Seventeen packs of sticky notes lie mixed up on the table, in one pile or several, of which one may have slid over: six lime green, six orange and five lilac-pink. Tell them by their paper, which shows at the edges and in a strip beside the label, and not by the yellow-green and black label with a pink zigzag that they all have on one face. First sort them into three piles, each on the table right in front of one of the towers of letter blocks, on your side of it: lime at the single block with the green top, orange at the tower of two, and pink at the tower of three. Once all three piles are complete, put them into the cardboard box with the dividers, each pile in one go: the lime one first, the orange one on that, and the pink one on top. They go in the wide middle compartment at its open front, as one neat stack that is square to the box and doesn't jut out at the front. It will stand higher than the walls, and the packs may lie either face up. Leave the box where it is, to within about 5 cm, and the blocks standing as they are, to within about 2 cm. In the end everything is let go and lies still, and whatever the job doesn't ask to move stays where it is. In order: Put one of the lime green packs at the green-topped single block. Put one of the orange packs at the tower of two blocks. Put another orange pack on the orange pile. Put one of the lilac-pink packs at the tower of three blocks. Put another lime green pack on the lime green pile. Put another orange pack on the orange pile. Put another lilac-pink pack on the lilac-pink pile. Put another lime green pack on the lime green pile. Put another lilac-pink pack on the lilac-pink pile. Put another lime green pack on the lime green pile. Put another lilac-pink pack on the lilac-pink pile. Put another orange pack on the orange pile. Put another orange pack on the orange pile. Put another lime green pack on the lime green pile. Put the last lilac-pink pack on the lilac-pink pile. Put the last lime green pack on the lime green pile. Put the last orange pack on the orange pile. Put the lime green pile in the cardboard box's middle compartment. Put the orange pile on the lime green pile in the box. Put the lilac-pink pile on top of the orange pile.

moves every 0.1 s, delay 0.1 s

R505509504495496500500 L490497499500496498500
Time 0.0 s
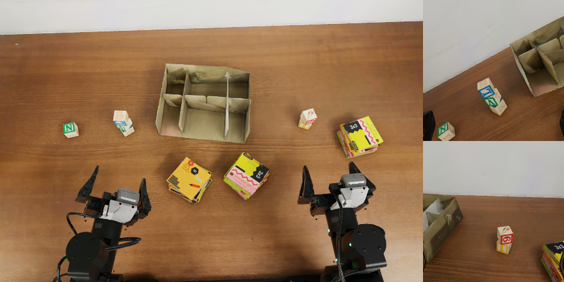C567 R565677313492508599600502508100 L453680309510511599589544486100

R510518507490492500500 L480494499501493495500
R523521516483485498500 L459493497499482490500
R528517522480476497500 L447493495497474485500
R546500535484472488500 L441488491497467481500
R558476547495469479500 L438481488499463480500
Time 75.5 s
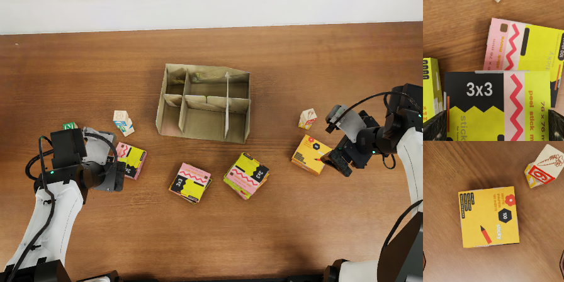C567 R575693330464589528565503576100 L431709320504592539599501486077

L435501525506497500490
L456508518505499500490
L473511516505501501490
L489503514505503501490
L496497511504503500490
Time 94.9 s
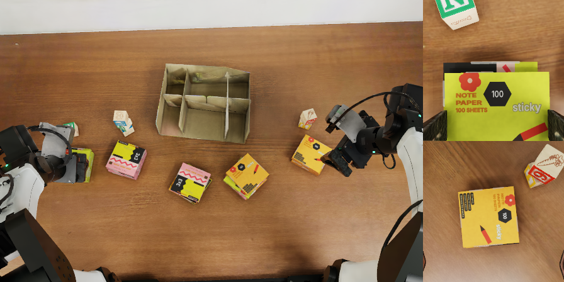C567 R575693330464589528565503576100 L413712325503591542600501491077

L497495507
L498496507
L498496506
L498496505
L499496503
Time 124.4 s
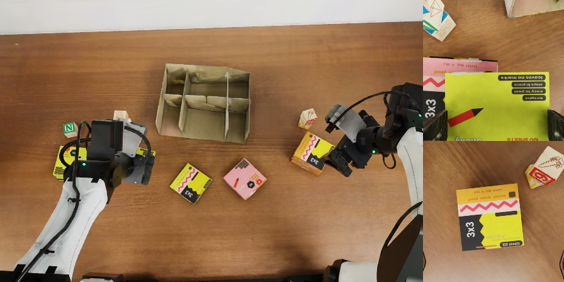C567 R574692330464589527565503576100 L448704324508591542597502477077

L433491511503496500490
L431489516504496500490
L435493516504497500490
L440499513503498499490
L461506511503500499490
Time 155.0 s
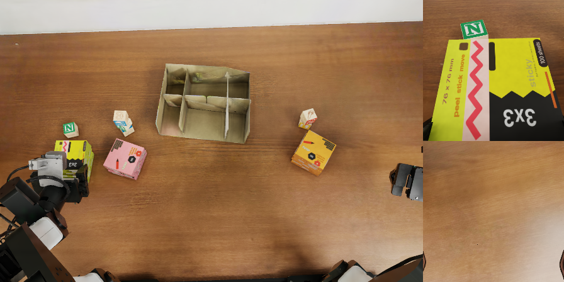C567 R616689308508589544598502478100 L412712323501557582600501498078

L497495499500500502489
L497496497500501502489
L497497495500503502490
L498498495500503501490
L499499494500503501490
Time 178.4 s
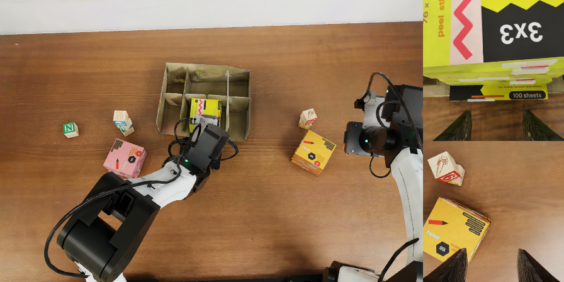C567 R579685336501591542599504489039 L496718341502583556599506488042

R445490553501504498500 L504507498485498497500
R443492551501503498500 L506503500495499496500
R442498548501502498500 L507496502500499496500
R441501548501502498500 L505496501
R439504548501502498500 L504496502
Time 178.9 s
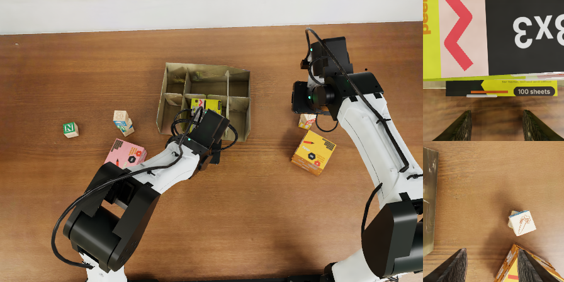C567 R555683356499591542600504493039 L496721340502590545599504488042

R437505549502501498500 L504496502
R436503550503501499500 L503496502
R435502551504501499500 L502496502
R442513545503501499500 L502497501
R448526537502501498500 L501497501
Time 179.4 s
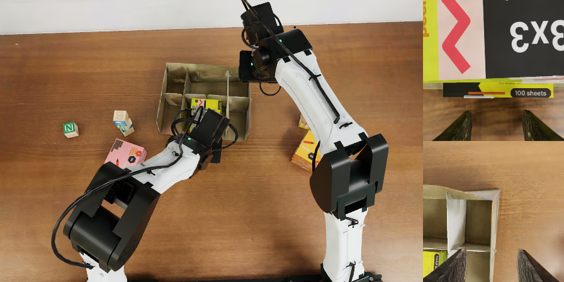C567 R524685379496590543600506497039 L496720340503590544599502489042

R470549514495501494500 L501497501
R487564498490501492500 L501498501
R497553495493501493500 L500498501
R499538501498501495500
R498522504501501497500
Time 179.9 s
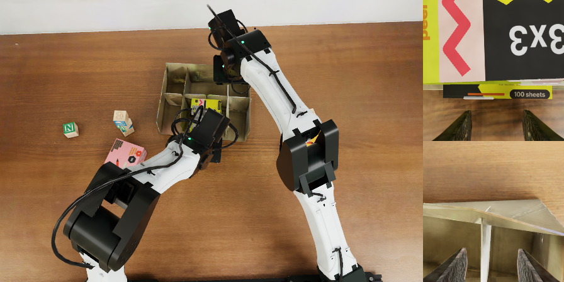C567 R516702383498593537600503497039 L496720341503589545599502489042

R499516503501501497500
R500515500500501496500
R501516498499501496500
R501516497499501495500
R501516497499501495500
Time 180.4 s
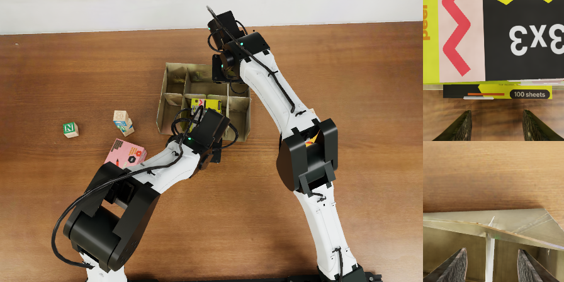C567 R515702384497592539600504497039 L496720341503589545599502489042

R501515497499501495500
R501515497498500496500
R500512497498500496500
R500509498
R500504499
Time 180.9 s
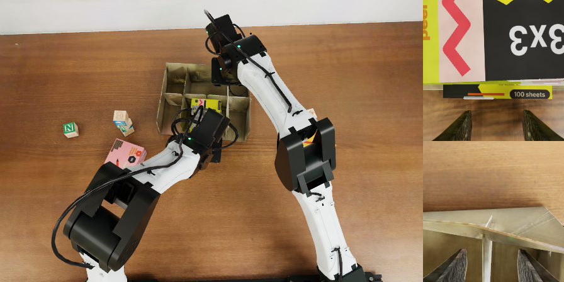C567 R515707384501593538600500497039 L496720341503589545599502489042

hold
R500495501
R500495501
R499495502
R499495502
R499495502
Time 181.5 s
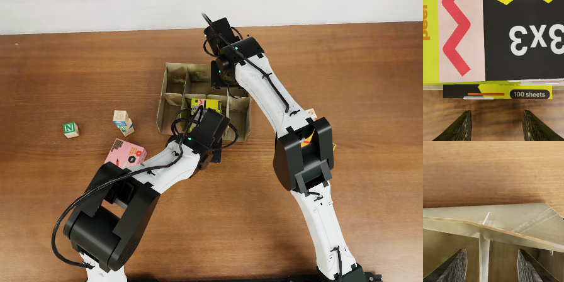C567 R516707383502593537600499497039 L496720341503589545599502489042

R499497502
R500498501
R500498501
R500498501
R500498501
R500498501
R500498501
R500498501
R500498501
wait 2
R497500500501500501495
R495501501501500501495 L500501499
R496503498499500500490 L500501500
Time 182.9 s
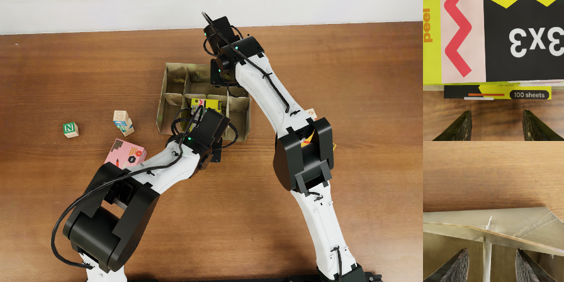C567 R515706385501592539600500497034 L496720341503589545599502489042

R497504496498500500490 L500502500
R497504497499500500490 L500502501
R497506496498500499490 L500502502
R497506496498499499490 L501502503
R497506496498499499491 L502502505
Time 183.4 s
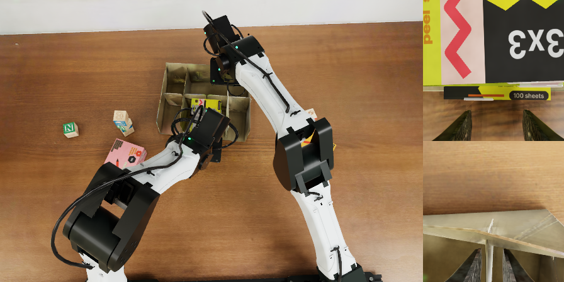C567 R515706385501592539600501496014 L496720341503589545599502489042

R497507497498499499493 L502502507
R498507497498500499495 L502502510
R500505499499500500495 L502503510
R500504499 L500506510
R500505499 L499509509
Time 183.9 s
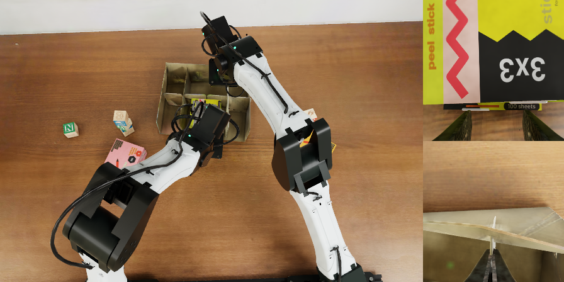C567 R514706384501592539600500497003 L498717344504588548599501490042

R500505499 L499513507497501502500
R500504499499500500505 L499515505496501502500
R500504499 L499516505496501502500
R500504499 L499514506496501502500
R500504499 L499514506496500502500
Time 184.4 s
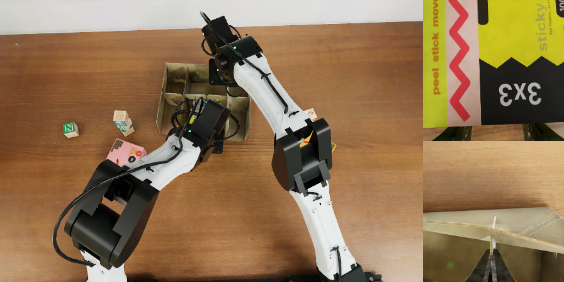C567 R514706384501592539600500497003 L498717346504588548599501489042

R500504498 L499514506496500501500
R500504498 L498514505497500501500
R501504498 L498514505497500501500
R501504497 L498514504497500501500
R501504497 L498514504497500501500
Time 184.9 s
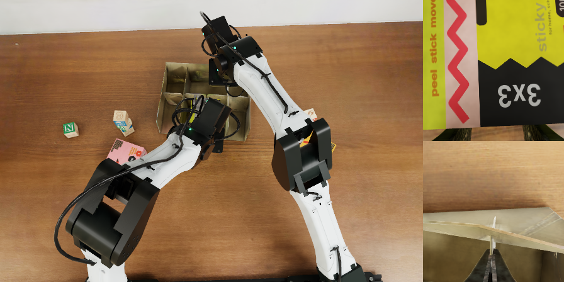C567 R514706385501592540600500496003 L498717347504588547599501489042

R501504496 L498514503497500501500
R501504496 L498514502497500501500
R500504496 L498514502497500501500
R501504496 L498514502497500501500
R501504496 L498514502497500501500
R500504496 L498514502497500501500
R500504496 L500502501499500500500
R500504496 L501490500500500499500
R501504496 L500490494499500500500
R501504496 L498490488
R500504496 L498493484499500500500
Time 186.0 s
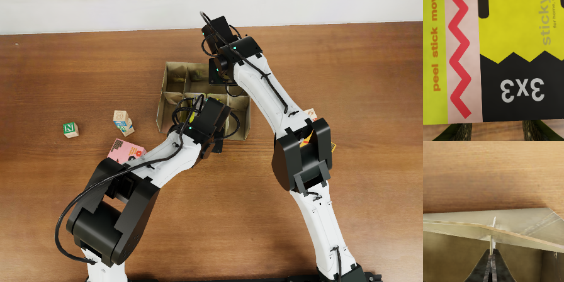C567 R514706385501592540600500496003 L497716346503589546599502489042

R500504496 L496500479498500501500
R500504496 L495514478496500502500
R500504496 L497522481496500502500
R501504496 L499520489497500501500
R500504496 L499520493
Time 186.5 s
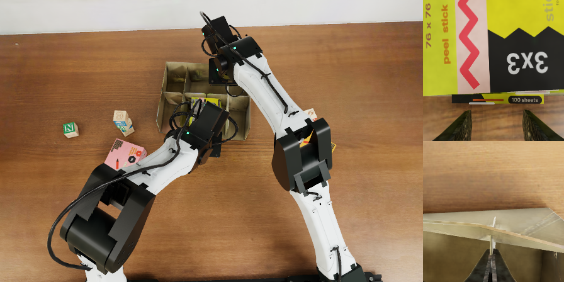C567 R514706385501592540600500496003 L497716343504588547599502489042

R501504496 L498520493497500502500
R500504496 L498520492496500502500
R500504496 L496520490496499502500
R500504496 L496519490496499502500
R501504496 L496519489495500503500
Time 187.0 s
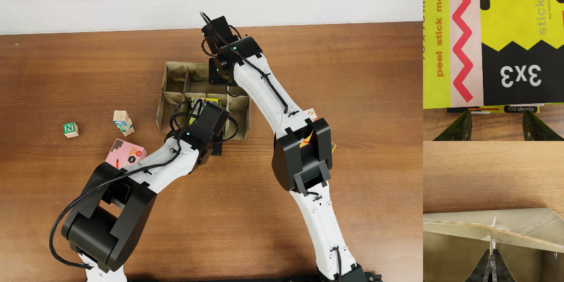C567 R514706385501592540600500496003 L498716345505587549599500489042

R500504496 L495519488495500503500
R500504496 L495519488495500503500
R501504496 L496516489495500503500
R501504496 L499509494
R500504496 L500503497
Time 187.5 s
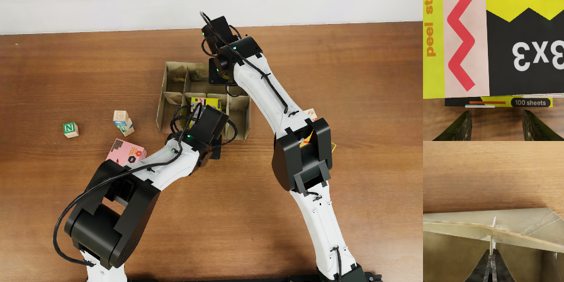C567 R514706385501592540600500496003 L496721343503589546599502490042

R500504496 L501501498
R500504496 L500500498
R500503496
R500504496
R500504496
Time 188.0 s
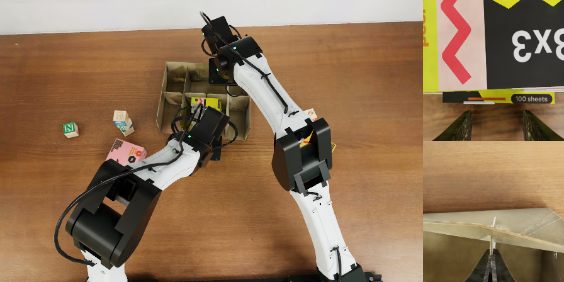C567 R514706385501592540600500496003 L496721342503589545599503489042

R500504496
R500503497498500500490 L500500500
R500502497 L500501500
R501500494 L500502500
R501498491 L500502500
R501498489 L500502500
R501498487 L500502500
R500498486 L500502500
R499497486 L500502500
R499498486 L500502500
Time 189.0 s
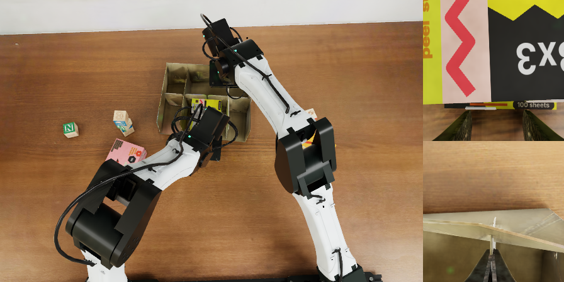C567 R515706384502591541600500496003 L496721342503589545599503489042

R498498486 L500502500
R497498486497499500498 L500502500
R497498486497499500498 L500502500
R496499487497499500498 L500502500
R495500488497499500498 L500502500
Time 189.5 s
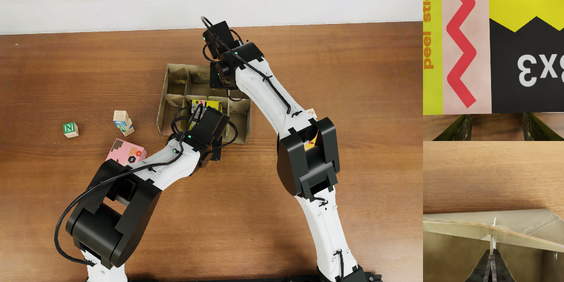C567 R515706383502591542600500495003 L496721342503589545599503489042

R495500489497498500498 L500502499
R495500489497498500498 L500502499
R495500488496498500498 L500502500
R495500488496498500498 L500502500
R495500489497498500498 L500502500
R495499489497498500498 L500502500
R495500489496498500498 L500502500
R495500488496498500498 L500502500
R495498486496497500498 L500502500
R495497484496496500498 L500502500
R494498482496497500498 L500502499
R493498481496497500498 L500502500
R492498481496496500498 L500502499
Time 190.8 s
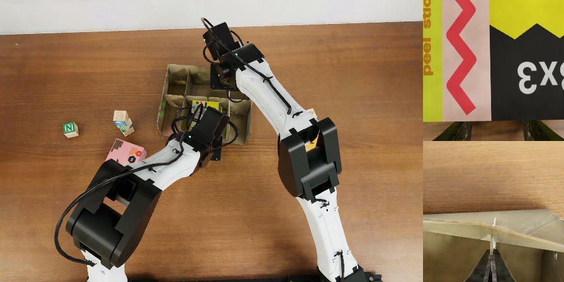C567 R515706382502591542600500494003 L496721342503589545599503489042

R491499482496496500498 L500502499
R491499484496496500498 L500502499
R490500485496496501498 L500502499
R490500485496496501498
R490500485496496501498 L500502499
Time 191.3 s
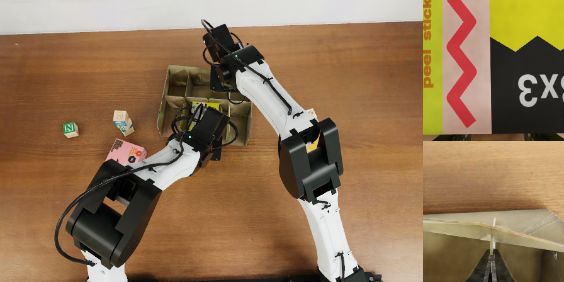C567 R516706381503591542600500494003 L496721342503589545599503489042

R490500485496496500498 L499502499
R490500485496495500498 L499502499
R490499485496495500498 L500502499
R490500485496496501498 L499502499
R490500485496496501498 L499502499
R490500485496496500498 L500502499
R490500484496495500498 L500502499
R490500482496495500498 L499502499
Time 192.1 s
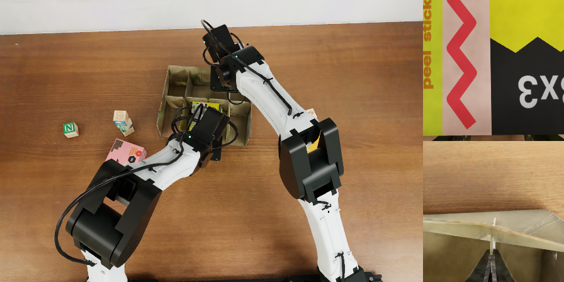C567 R516706381503590542600500494003 L496721342503589545599503489042

R489500481496496500498 L499502499
R489500480496496501498 L500502499
R493499486496497501498 L499502499
R497498491497498501498 L499502499
R499497496497499501498 L501500499500500500500
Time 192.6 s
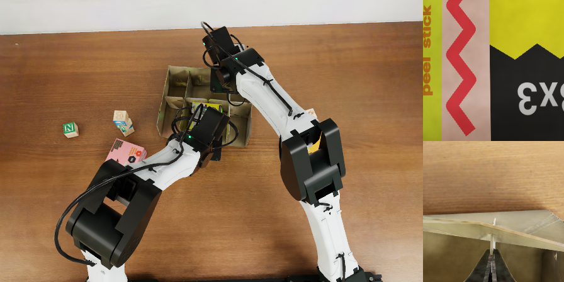C567 R516706380503590543600500493003 L496721342503589545599503489042

R503496500498501501498 L501497498
R502495500498500501528 L502492498501500499500
R502494500498500501528 L502486497
R500483507502500502527 L497479488506501499500
R498467516507501502511 L492471479512501500500
R498444521510501503509 L496467479520502499540
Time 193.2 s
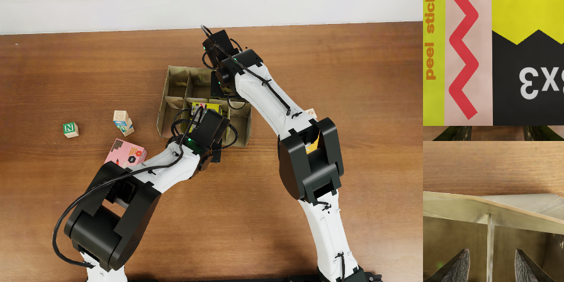C567 R516709377503593536600499494040 L495721338502588548599504489042

R497429523513501504500 L503462490527502497540
R511416510512502504500 L507460498527501496537
R526410496509502503500 L506462498525500497519
R550414471506504501500 L503468501517500499509
R568404461509507502500 L499475502510499500500
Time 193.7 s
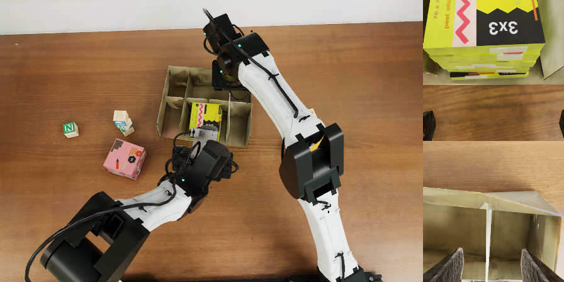C567 R519694373504594533600498493044 L498714333508570571599502486100

R580418458510509502500 L499477505507499500500
R580443462510510501500 L501477506506500498500
R576470466508510500500 L502477505506500498500
R574484467505509499500 L503478505505500498500
R574483467505509500500 L502481504505500498500
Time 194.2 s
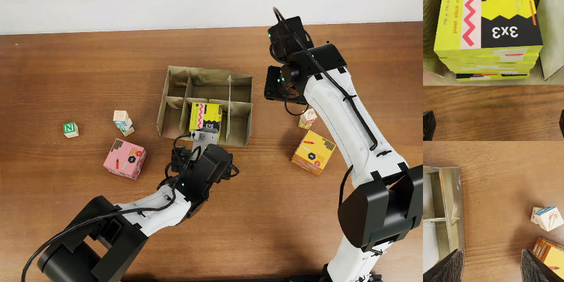C567 R548680357507593535598500479044 L497712334507568573599504488100

R574477467507509500500 L502489503503500499500
R574475467508509499500 L502495502
R573478467508508498500 L501497501
R573483467507507498500 L501498501
R573485466505506497500 L501498502
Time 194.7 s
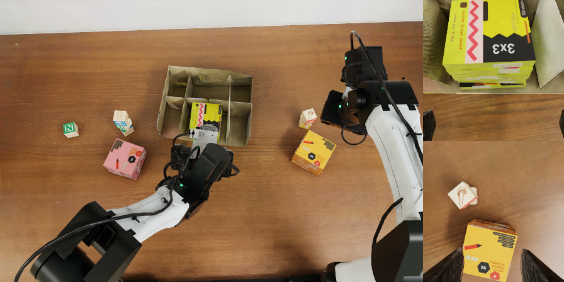C567 R582682339513594532591501459044 L498708334507566575599503488100

R570486468505504497500 L501498501
R568486471505503497500 L501498501
R554485478506500497500 L501498501
R541483484506498496500 L501498501
R521481493506496496500 L501498501
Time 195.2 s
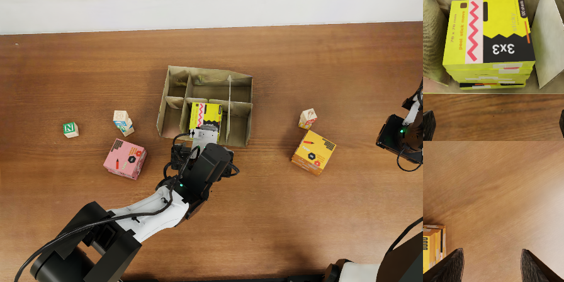C567 R608685326515595528586502448044 L498708334507566575599503488100

R511479498506496495500 L501498501
R505479501507496495500 L501499501
R505479501506497495500 L501499501
R506479500506498495500 L501499501
R507478500506499495500
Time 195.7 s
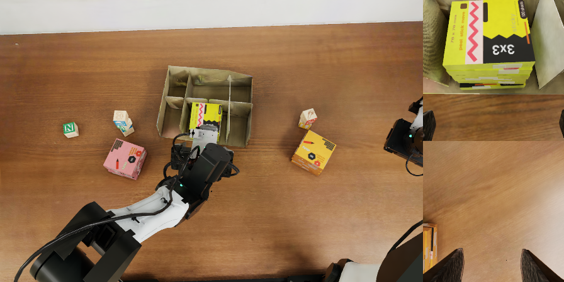C567 R609684325514595529587502451044 L498708335507566575599503488100

R506481501506500495500 L501499501
R504486502504500497500
R503492502 L501499501
R503496502
R503496502
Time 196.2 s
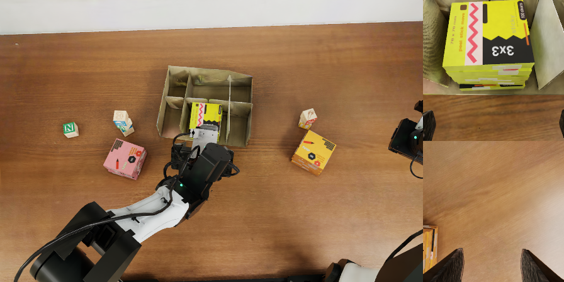C567 R610681325517593533588501452044 L498708335507566575599503488100

R502496502
R502497502
hold
hold
hold
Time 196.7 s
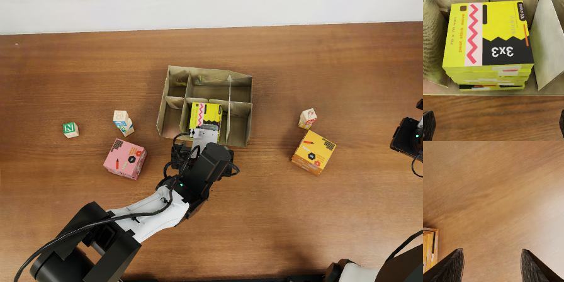C567 R610679326517592534588501452044 L498708335507565575599503488100

hold
L508490500501502498500
L516480500503503497500
L534478492503506497500
L548482485503508498500
L560489480502511500500
L564495479501513501500
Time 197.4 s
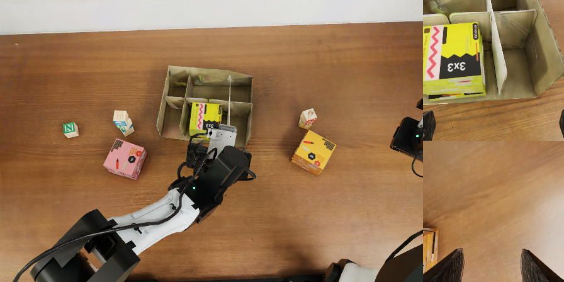C567 R610679326517592534588501452044 L515699331519561577597500476100

L567501484501514502500
L569505487501515503500
L571504495502515502500
L573502500503516503500
L567509503502515504500
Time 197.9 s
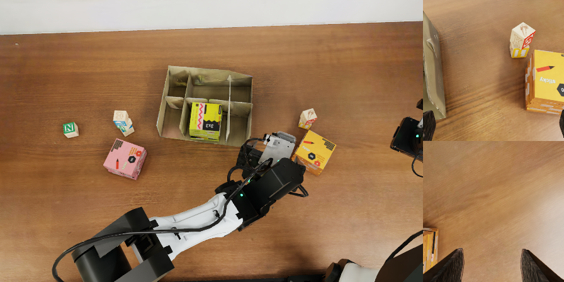C567 R610679326517592534588501452044 L543693327535556575591498459100

L562516503500514505500
L543527500498510506500
L528534498497507507500
L513531497497505506500
L505525498498503505500
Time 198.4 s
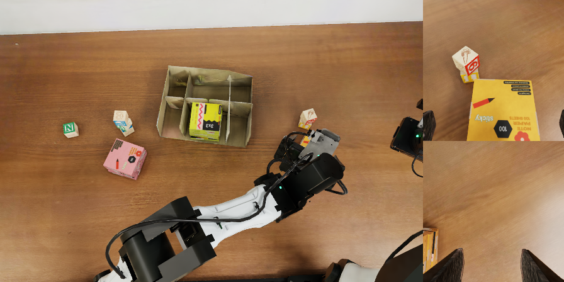C567 R610679326517592534588501452044 L564694328544554572585500448100

L502520498498503504500
L502518498498502504500
L502518498498502504500
L502518498498502504500
L500517498498502504500
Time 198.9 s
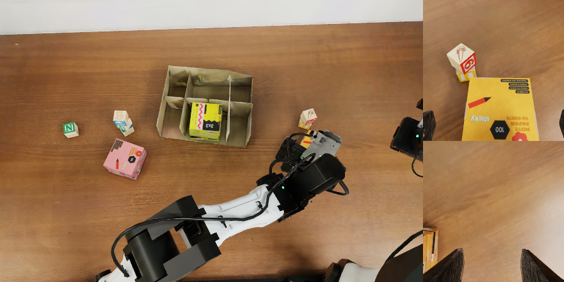C567 R610679326517592534588501452044 L565697328543556571585501447100

L500512498499502503500
L500505499
L499502499
L499502500
L499502500
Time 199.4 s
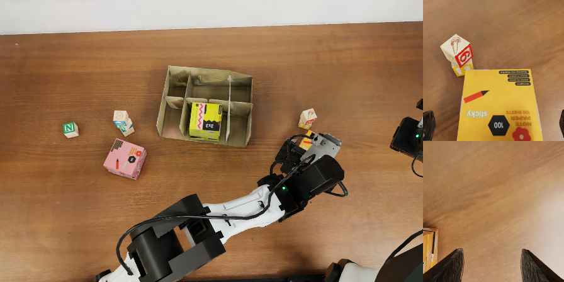C567 R610679326517592534588501452044 L565699328543557570584503446100

L499502500
L499502500
L499502500
L499502500
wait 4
L497511499499500501500
L496522498498500502500
L495533497498500502500
L494542497498500503500
L494544497498500503500
L495542497
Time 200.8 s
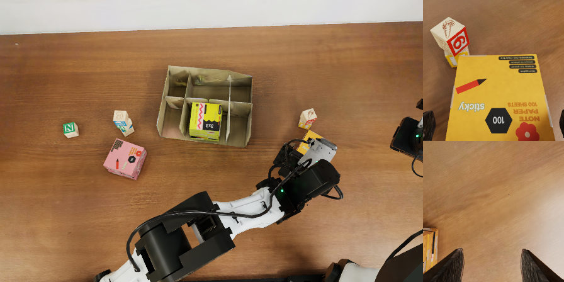C567 R610679326517592534588501452044 L565710327543558569584504445100

L498532499499500500500
L501524500
L501514500500500499500
L500507500
hold
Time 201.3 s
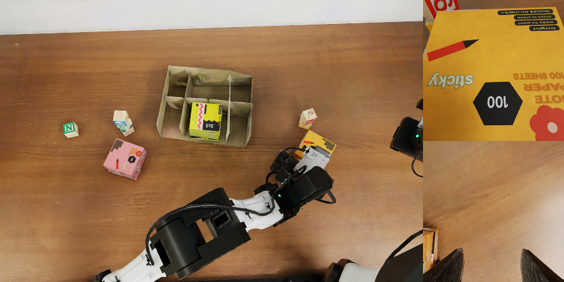C567 R610679326517592534588501452044 L566719328543558569584503445100

hold
hold
hold
L499502499
L498502499
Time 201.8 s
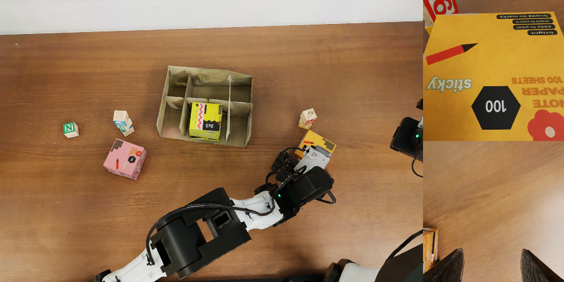C567 R610679326517592534588501452044 L566718328543557569584503445100

L498502499
hold
hold
hold
hold
L500502500500500500489
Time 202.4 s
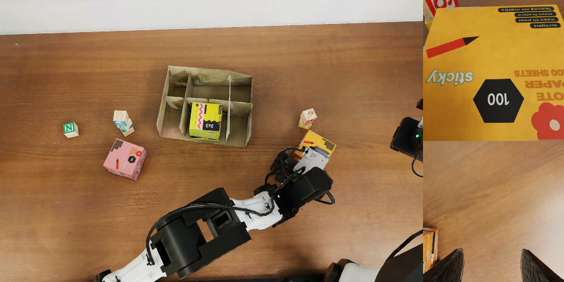C567 R610679326517592534588501452044 L565719327543558569584503445100

L500505500500500500489
L500504500500500500485
L500504500500500500490
L499504500500500500460
L498505500500499501460
